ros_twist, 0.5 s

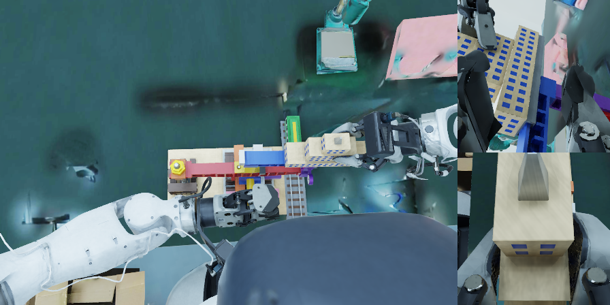R 358 -166 325, 6 87 -49, 100 -5 2, 39. L 262 -41 285, 1 -100 9, -37 -9 -93, 43. Camera 170 52 1050, 26 -2 -97, -7 -100 0

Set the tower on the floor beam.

right_twist: {linear: {x: 0.002, y: 0.027, z: 0.000}, angular: {x: 0.00, y: 0.00, z: 0.00}}
right_gripper: {position: 0.000}
left_twist: {linear: {x: 0.000, y: 0.000, z: 0.000}, angular: {x: 0.00, y: 0.00, z: 0.00}}
left_gripper: {position: 0.043}
